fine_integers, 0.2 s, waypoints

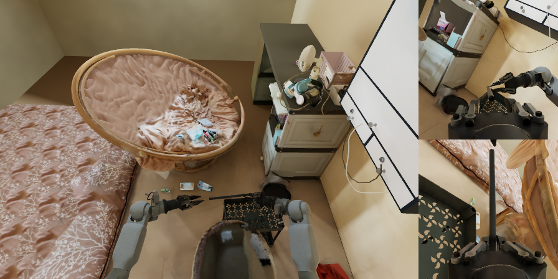R 579 -129 374, 46 77 -43, 67 2 74, 12. L 508 114 440, 35 -92 -16, -77 -38 51, 44. Camera -51 34 1489, 68 4 -73, 6 -100 0
57936,-12938,37393,-14202,-22128,-16495,1233,50835,11429,43994,17392,-6018,10121,4406

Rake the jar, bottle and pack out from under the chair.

58021,-12908,37393,-14161,-22184,-16514,0,50668,11625,43381,17442,-5849,10047,4376
